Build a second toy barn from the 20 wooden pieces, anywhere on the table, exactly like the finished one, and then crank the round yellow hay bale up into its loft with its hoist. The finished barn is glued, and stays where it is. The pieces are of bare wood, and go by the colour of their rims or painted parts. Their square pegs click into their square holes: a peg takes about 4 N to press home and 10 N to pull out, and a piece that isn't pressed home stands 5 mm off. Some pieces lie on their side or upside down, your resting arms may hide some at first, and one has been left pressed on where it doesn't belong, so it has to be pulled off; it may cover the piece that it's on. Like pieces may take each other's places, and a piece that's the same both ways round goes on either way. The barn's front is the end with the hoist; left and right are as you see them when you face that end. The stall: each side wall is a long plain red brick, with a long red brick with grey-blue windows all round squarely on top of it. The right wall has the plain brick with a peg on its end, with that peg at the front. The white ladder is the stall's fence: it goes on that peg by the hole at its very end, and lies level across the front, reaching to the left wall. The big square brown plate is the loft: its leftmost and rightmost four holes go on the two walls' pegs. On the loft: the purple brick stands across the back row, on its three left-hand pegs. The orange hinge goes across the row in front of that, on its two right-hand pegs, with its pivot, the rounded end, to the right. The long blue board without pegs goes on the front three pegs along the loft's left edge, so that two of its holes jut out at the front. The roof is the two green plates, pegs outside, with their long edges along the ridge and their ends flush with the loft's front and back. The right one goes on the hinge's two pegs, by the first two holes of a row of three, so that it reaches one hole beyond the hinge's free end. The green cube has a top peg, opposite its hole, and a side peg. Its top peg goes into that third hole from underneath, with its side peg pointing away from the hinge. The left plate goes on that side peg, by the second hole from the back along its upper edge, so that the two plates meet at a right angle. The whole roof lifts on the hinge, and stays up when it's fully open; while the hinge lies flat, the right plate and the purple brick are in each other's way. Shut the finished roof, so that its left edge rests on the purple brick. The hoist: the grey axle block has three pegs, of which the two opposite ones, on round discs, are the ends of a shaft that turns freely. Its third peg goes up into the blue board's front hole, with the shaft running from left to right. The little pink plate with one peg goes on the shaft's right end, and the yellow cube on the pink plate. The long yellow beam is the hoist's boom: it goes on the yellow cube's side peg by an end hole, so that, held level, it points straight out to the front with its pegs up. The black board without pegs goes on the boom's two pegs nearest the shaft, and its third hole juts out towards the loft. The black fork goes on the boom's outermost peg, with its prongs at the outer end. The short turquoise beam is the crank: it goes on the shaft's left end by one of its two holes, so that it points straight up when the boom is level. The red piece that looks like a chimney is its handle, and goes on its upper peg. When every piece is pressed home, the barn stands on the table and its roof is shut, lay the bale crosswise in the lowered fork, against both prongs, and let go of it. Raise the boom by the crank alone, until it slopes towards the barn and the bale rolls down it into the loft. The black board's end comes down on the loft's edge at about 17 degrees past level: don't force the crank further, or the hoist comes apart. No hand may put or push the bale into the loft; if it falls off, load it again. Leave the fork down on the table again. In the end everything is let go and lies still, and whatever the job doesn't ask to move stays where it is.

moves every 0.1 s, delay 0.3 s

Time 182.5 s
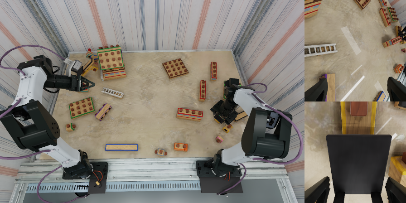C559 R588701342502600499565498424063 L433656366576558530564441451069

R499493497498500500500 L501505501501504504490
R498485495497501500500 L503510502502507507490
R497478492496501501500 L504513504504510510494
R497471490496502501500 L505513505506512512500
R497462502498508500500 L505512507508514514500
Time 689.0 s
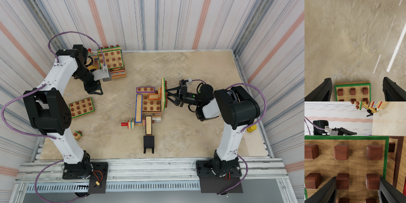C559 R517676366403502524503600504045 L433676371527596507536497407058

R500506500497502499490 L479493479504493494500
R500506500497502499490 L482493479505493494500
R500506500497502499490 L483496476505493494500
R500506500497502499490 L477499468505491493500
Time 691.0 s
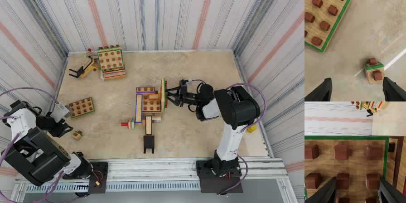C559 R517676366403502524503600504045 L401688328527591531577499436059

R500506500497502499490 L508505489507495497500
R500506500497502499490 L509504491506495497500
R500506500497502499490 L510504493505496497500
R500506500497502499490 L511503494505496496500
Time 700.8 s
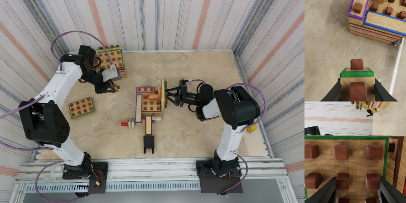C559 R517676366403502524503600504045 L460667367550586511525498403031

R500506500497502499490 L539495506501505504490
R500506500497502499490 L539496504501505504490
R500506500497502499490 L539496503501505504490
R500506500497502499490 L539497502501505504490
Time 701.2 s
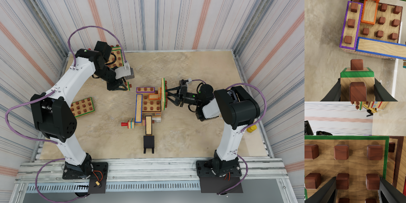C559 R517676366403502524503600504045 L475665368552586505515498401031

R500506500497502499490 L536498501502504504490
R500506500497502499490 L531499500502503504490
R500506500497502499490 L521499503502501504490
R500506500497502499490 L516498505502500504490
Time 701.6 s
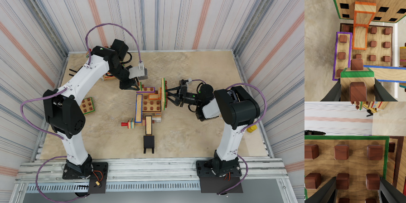C559 R517676366403502524503600504045 L489665366552585500504498400031

R500506500497502499490 L514499505502499503490
R500506500497502499490 L513499504502499503490
R500506500497502499490 L511500504502499503490
R500506500497502499490 L510499507503499503490
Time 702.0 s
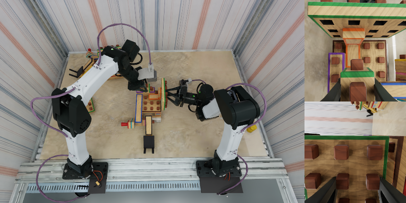C559 R517676366403502524503600504045 L497664365552586498499497400031

R500506500497502499490 L508499508503498503490
R500506500497502499490 L508499509503497503490
R500506500497502499490 L506499508503497504490
R500506500497502499490 L507499509503497503490
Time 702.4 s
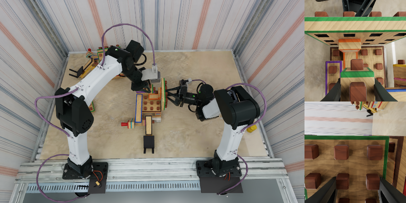C559 R517676366403502524503600504045 L500664364552585496497497400031

R500506500497502499490 L507500509503498503490
R500506500497502499490 L506500509503498503490
R500506500497502499490 L504500509503497503490
R500506500497502499490 L502500508503497503490
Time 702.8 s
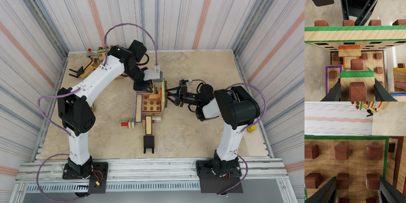C559 R517676366403502524503600504045 L502664364552585496497497400031

R500506500497502499490 L500500509503497503490
R500506500497502499490 L500500509503497503490
R500506500497502499490 L500500509503497503490
R500506500497502499490 L500500507503498503490
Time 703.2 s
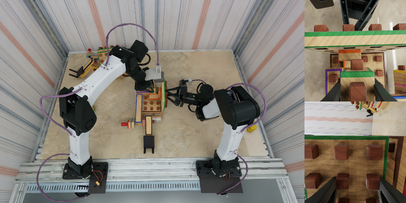C559 R517676366403502524503600504045 L503664364552585496497497400031

R500506500497502499490 L500500505502498502490
R500506500497502499490 L500500503
R500506500497502499490
R500506500497502499490
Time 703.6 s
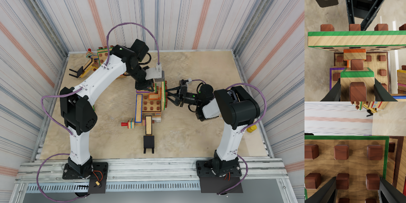C559 R517676366403502524503600504045 L503664365550587499499500400031

R500506500497502499490
R500506500497502499490
R500506500497502499490
R500506500497502499490 L503499500502502498490
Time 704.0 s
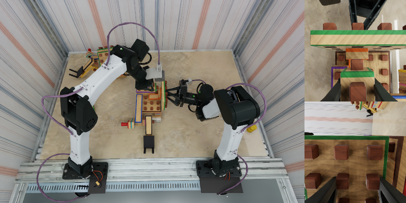C559 R517676366403502524503600504045 L503664366549587500499500400031

R500506500497502499490 L505499501503503497490
R500506500497502499490 L508500500502503498490
R500506500497502499490 L510500499502502498490
R500506500497502499490 L512501499502502498490
R500506500497502499490 L510500501502502498490
R500506500497502499490 L506500504
R500506500497502499490 L504499505
R500506500497502499490 L503498505
R500506500497502499490 L503497505502500498490
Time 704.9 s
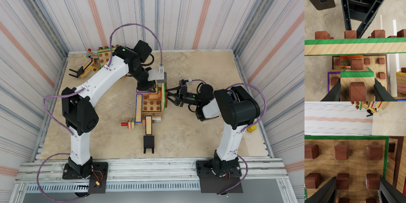C559 R517676366403502524503600504045 L505665364549587499497500400031

R500506500497502499490 L503497505502500498490
R500506500497502499490 L503498505
R500506500497502499490 L502499503
R500506500497502499490 L502500502
R500506500497502499490
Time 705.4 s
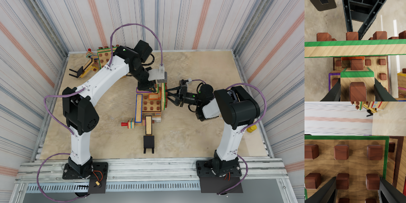C559 R517676366403502524503600504045 L506665365549587499497501400031

R500506500497502499490
R500506500497502499490
R500506500497502499490
R500506500497502499490
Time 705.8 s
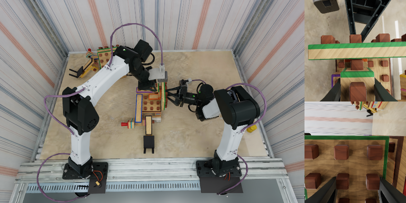C559 R517676366403502524503600504045 L506664365550587500497502400031

R500506500497502499490 L501501500500500499490
R500506500497502499490 L501502501501500499490
R500506500497502499490 L501502500
R500506500497502499490 L501502500
R500506500497502499490 L501502500
R500506500497502499490 L500502501
R500506500497502499490 L500502501
R500506500497502499490
R500506500497502499490
R500505500497502499490 L500498499
R500506500497502499490 L500498499
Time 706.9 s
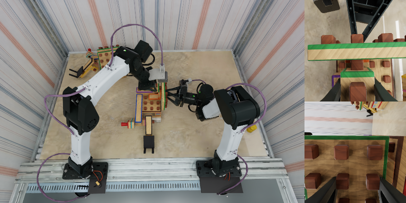C559 R517676366403502524503600504045 L507666366550586501497502400031

R500506500497502499490 L500498499
R500506500497502499490 L500498499
R500505500497502499490 L500498499
R500505500497502499490 L500498498
R500505500497502499490 L500498499
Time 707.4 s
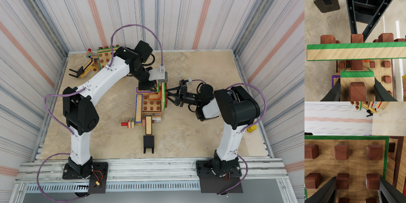C559 R517676366403502524503600503045 L507666366550586501497503400031

R500505500497502499490 L500498499
R500505500497502499490 L500498499
R500506500497502499490 L500498499
R500506500497502499490 L500498499
R500505500497502499490 L500498499
R500505500497502499490 L500498499
R500505500497502499490 L500498499
R500505500497502499490 L500498499
R500505500497502499490 L500498499
R500505500497502499490
R500505500497502499490
R500505500497502499490 L501499498
R500505500497502499490 L503500498499500501490
R500505500497502499490 L502500499
R500506500497502499490
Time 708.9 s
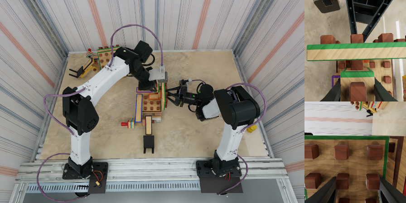C559 R517676366403502524503600503045 L507666366551586501497502400031

R500505500497502499490
R500505500497502499490
R500505500497502499490
R500505500497502499490
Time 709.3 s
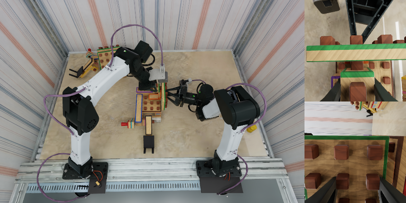C559 R517676366403502524503600503045 L507666366551586501498502400031

R500506500497502499490
R500506500497502499490
R500506500497502499490 L502501500
R500505500497502499490 L502504500
R500506500497502499490 L502505500
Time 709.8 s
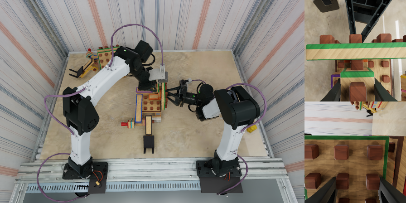C559 R517676366403502524503600503045 L507664366550587501498502400031

R500505500497502499490 L502505500
R500505500497502499490 L502505500
R500505500497502499490 L502505500
R500505500497502499490 L502505500
R500506500497502499490 L502505500
R500506500497502499490 L502505500
R500505500497502499490 L502505500
R500505500497502499490 L502504500
R500505500497502499490 L502502501
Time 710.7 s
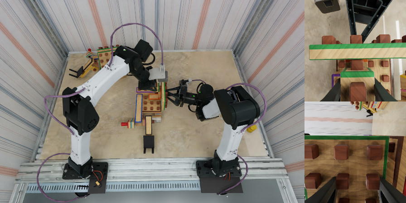C559 R517676366403502524503600503045 L507664366550587501498502400031

R500505500497502499490 L502501501
R500505500497502499490
R500505500497502499490
R500506500497502499490
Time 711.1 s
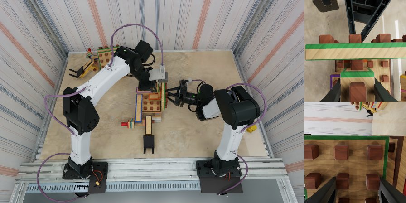C559 R517676366403502524503600503045 L507665365550587500498502400031

R500505500497502499490 L496499500
R500505500497502499490 L496499499
R500505500497502499490 L493498500
R500505500497502499490 L490498500500499500490
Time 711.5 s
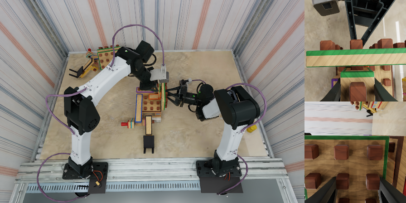C559 R517676366403502524503600503045 L508666366551586501497502400031

R500506500497502499490 L489497501
R500505500497502499490 L490498499
R500505500497502499490 L490498498
R500505500497502499490 L490497499
R500505500497502499490 L491495499
R500505500497502499490 L491495500
R500505500497502499490 L490495500
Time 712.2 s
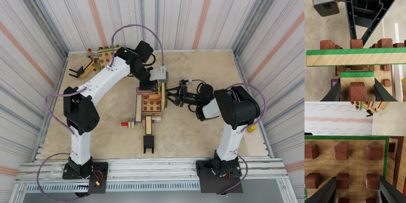C559 R517676366403502524503600503045 L508666366552585500497502400031

R500505500497502499490 L491495499
R500505500497502499490 L491495500
R500505500497502499490 L491495499
R500505500497502499490 L491495499
R500505500497502499490 L491495499
R500505500497502499490 L491496500
R500505500497502499490 L492495500
R500505500497502499490 L493495500
R500505500497502499490 L494496500
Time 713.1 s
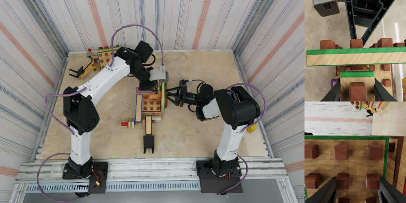C559 R517676366403502524503600503045 L508666366552585500497502400031

R500506500497502499490 L497496500
R500505500497502499490 L499496501
R500505500497502499490 L500497502
R500505500497502499490 L500498502
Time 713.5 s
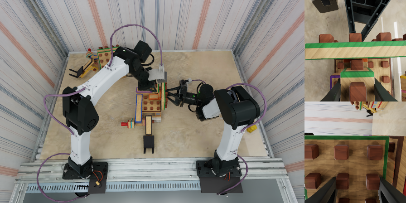C559 R517676366403502524503600503045 L506666365551586499497501400031

R500505500497502499490
R500505500497502499490
R500505500497502499490
R500506500497502499490 L503499500
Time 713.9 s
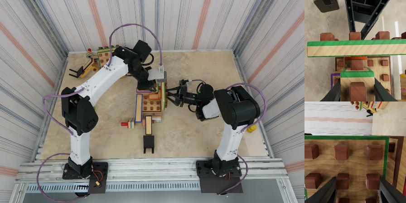C559 R517676366403502524503600503045 L506665365551586500498502400031

R500505500497502499490 L504500498500500501490
R500505500497502499490 L503500498
R500505500497502499490 L504500498
R500506500497502499490 L504499498
R500505500497502499490 L505499498
R500505500497502499490 L505499498
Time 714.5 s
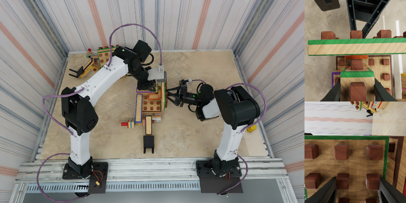C559 R517676366403502524503600503045 L505665366550587501498502400031

R500505500497502499490 L505499498
R500505500497502499490 L504499499
R500505500497502499490 L504499499
R500506500497502499490 L503501499
R500505500497502499490 L501502499
R500505500497502499490 L500504500
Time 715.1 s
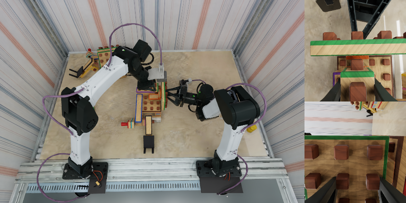C559 R517676366403502524503600503045 L506664366550586502497503400031

R500505500497502499490 L500504500
R500505500497502499490 L500503500
R500505500497502499490 L500503500
R500505500497502499490 L500503500
